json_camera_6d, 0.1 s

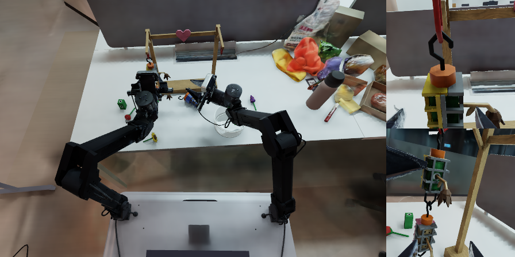R -10 -180 850, -91 -40 12, 42 -86 31, 42. L -169 -205 802, -9 -87 49, 100 -8 5, 59. Camera 865, -1 -48 -87
{"right": {"position": [-0.010, -0.180, 0.850], "rotation": [0.021, -0.327, -0.945, 0.417, -0.856, 0.305], "gripper": 0.042}, "left": {"position": [-0.169, -0.205, 0.802], "rotation": [0.007, -0.488, -0.873, 0.996, -0.078, 0.051], "gripper": 0.059}}

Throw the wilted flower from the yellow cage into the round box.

{"right": {"position": [-0.038, -0.197, 0.851], "rotation": [0.029, -0.302, -0.953, 0.328, -0.897, 0.295], "gripper": 0.042}, "left": {"position": [-0.169, -0.205, 0.802], "rotation": [0.007, -0.488, -0.873, 0.996, -0.078, 0.051], "gripper": 0.058}}
